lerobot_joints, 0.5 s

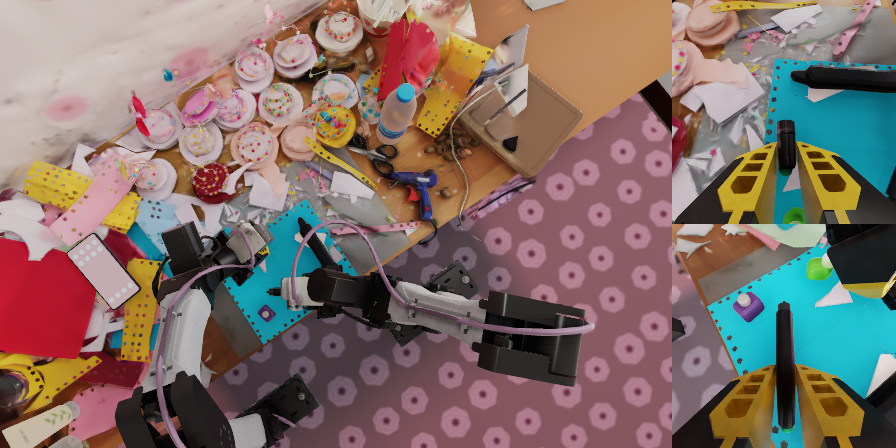R joints 44 71 13 9 -10 -10, 174 -3 31, 34 57 -75, 84 -54 -2, 18. L joints -15 107 55 -21 38 63, 313 20 35, 5 -65 -76, -100 -10 2, 18. Camera 182 -89 899, 8 -6 -99, -57 -82 0
{"right_j1.pos": 43.8, "right_j2.pos": 71.3, "right_j3.pos": 13.1, "right_j4.pos": 8.6, "right_j5.pos": -9.7, "right_j6.pos": -9.8, "right_grip.pos": 20, "left_j1.pos": -15.1, "left_j2.pos": 107.4, "left_j3.pos": 54.7, "left_j4.pos": -21.4, "left_j5.pos": 38.2, "left_j6.pos": 63.5, "left_grip.pos": 19}

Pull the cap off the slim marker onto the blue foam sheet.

{"right_j1.pos": 44.1, "right_j2.pos": 75.3, "right_j3.pos": 10.8, "right_j4.pos": 17.1, "right_j5.pos": -8.3, "right_j6.pos": -8.7, "right_grip.pos": 36, "left_j1.pos": -15.8, "left_j2.pos": 108.6, "left_j3.pos": 53.1, "left_j4.pos": -18.0, "left_j5.pos": 37.6, "left_j6.pos": 62.8, "left_grip.pos": 35}
